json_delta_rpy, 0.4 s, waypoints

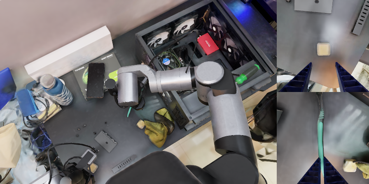R 386 -147 53, 6 -10 -99, -88 -48 0, 7. L 235 150 63, 11 -23 -97, -91 -42 0, 49. Camera 140 -31 1095, 26 -15 -95, -51 -86 0

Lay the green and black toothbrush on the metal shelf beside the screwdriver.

{"right": {"position": {"x": -7.5, "y": -0.6, "z": 84.4}, "rotation": {"roll": 0.3, "pitch": 0.1, "yaw": 21.8}, "grip": 0.00}}
